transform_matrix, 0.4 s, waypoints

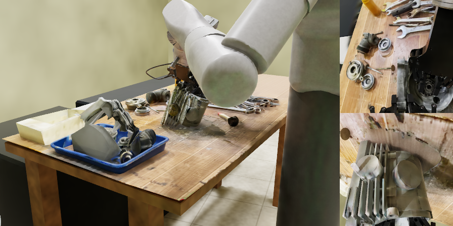R 351 -37 97, 38 57 -73, -92 17 -35, 19. L 385 -2 141, 36 -66 -65, -91 -10 -40, 17. Camera -85 950 373, 45 -84 -30, -88 -47 0
right matrix: 0.076 -0.923 0.378 0.351 -0.807 0.166 0.567 -0.037 -0.586 -0.348 -0.732 0.097; gripper: 0.019
left matrix: -0.204 -0.910 0.362 0.385 -0.741 -0.098 -0.664 -0.002 0.640 -0.404 -0.654 0.141; gripper: 0.017

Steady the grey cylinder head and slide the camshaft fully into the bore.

right matrix: 0.077 -0.922 0.379 0.350 -0.806 0.166 0.569 -0.037 -0.587 -0.349 -0.730 0.098; gripper: 0.034
left matrix: -0.201 -0.912 0.358 0.383 -0.739 -0.099 -0.666 -0.003 0.643 -0.398 -0.654 0.143; gripper: 0.036
